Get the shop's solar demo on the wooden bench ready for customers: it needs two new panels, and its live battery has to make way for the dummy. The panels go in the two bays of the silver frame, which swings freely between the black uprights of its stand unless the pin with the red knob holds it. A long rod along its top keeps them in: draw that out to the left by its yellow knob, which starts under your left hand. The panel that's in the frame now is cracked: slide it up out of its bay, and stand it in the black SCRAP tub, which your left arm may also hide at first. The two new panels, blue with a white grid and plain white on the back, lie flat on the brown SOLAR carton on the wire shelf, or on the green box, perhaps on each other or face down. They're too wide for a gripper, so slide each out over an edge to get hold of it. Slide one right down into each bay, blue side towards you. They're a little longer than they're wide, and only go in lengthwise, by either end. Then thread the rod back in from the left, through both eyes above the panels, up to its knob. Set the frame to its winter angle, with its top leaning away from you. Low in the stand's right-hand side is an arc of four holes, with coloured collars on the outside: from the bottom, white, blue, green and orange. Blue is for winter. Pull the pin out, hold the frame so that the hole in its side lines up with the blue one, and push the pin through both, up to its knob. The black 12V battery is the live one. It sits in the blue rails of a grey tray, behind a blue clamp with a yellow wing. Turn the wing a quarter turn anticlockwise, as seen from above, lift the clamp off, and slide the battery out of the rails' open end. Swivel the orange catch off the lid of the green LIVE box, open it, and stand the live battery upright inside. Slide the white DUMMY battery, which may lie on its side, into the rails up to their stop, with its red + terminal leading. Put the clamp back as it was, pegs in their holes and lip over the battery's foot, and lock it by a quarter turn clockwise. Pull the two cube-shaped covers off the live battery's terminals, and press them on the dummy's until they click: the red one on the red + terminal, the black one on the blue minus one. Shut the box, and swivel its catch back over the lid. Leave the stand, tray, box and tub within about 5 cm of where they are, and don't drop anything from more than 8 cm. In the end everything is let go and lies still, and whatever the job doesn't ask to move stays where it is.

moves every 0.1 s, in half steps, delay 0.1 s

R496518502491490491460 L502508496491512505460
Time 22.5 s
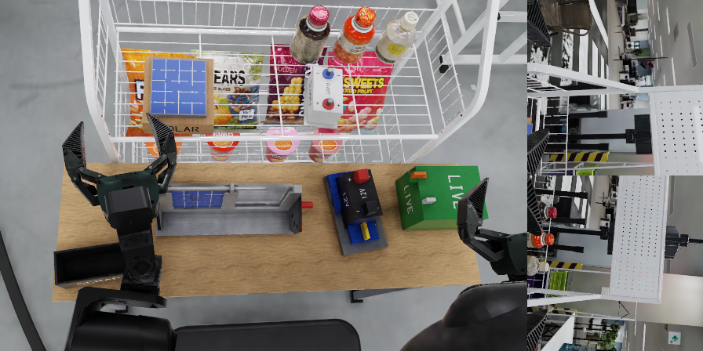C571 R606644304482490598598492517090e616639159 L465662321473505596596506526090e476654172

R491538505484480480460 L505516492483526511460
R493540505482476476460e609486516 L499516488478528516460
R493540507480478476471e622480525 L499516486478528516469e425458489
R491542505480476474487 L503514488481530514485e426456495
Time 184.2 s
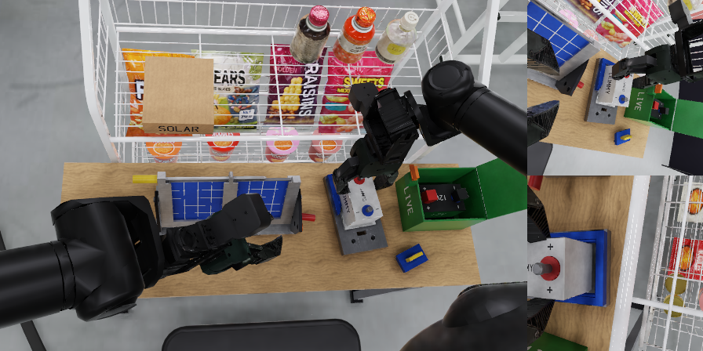C571 R580726313504597478598501522060e618624281 L533696284568567531542499409032e425604232

R504500504
R504500504
R504500504
R504500504
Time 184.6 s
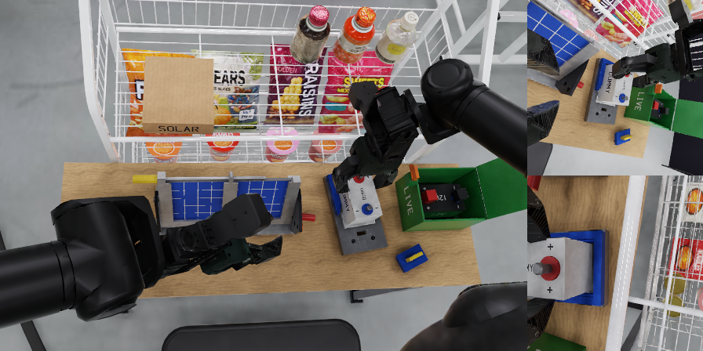C571 R580726313504597478598501522060e617624281 L533696284568567531542499409032e425604232

R504500504
R502500502
hold
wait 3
R502500500500500500519
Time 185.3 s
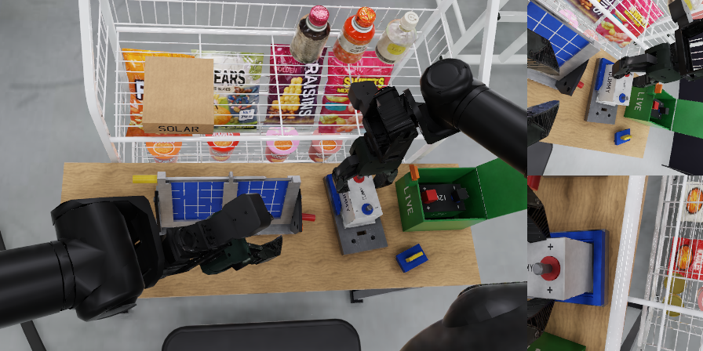C571 R580725313505597478598500522060e617624281 L533696284568567531542499409032e425604232

R500502500500500500519
R498468498498500500516
R494432495498500502507
R495434493
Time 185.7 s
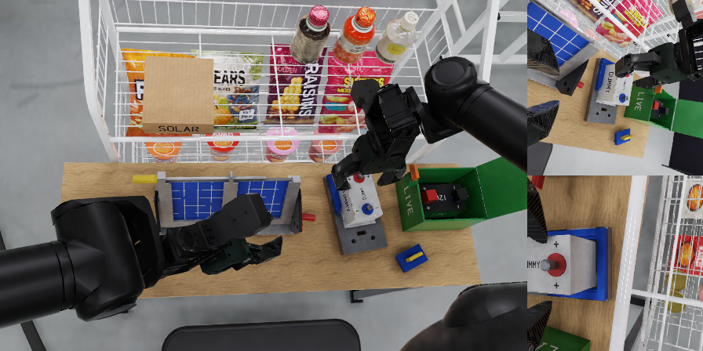C571 R581724313506597477598499521077e619624281 L533696284568567531542499409032e425604232

R492452481
R492472459504496504500
R495484445506496505500
R499496426506494505500
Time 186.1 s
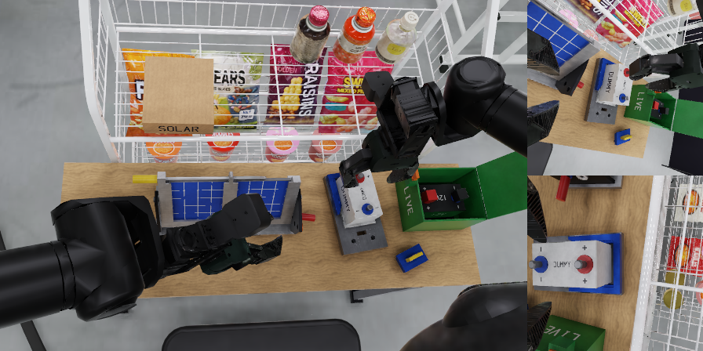C571 R581713311505598479598499520078e631621280 L533696284568567531542499409032e425604232

R497500419509492507500
R501504418509492507500e572498460
R495500445503494506500e538490481
R510508455513492507500
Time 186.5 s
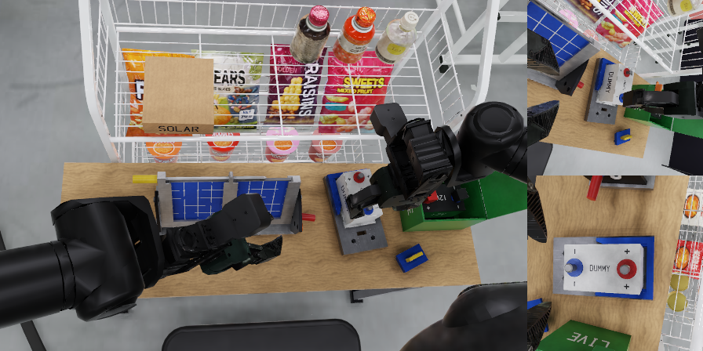C571 R583713296503599486597500523078e648622270 L533696284568567531542499409032e425604232

R528516454529490511500
R519514449515492509500
R510512461515490511500
R528520476529490513500
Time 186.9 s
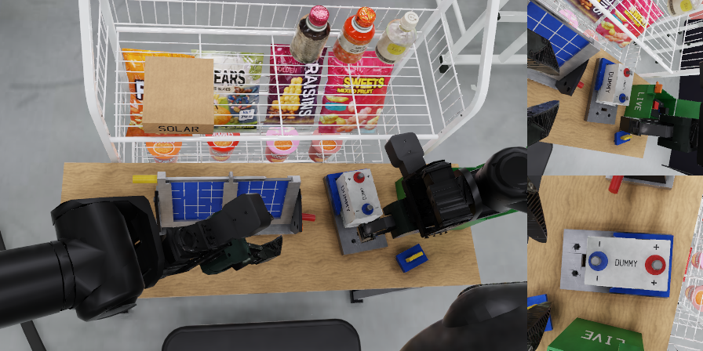C571 R588716290498600502596502528078e659621261 L533696284568567531542499409032e425604232

R543526464529490513500
R535526463529488515500
R537526469529488515500
R537528467527488512500
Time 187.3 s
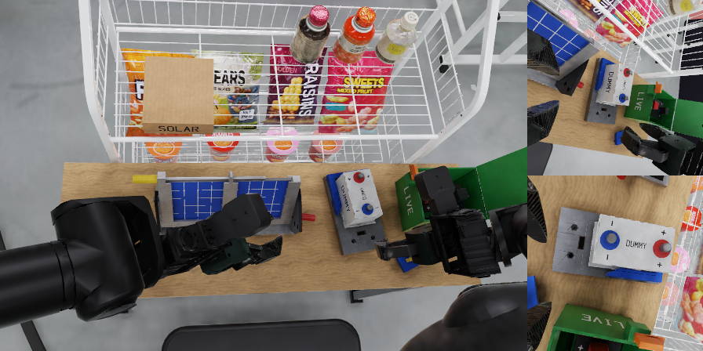C571 R596720289489597524594502534078e670618249 L533696284568567531542499409032e425604232

R520518474513494507500
R518518474511494507500
R519514488519492510500
R529524472516494505500
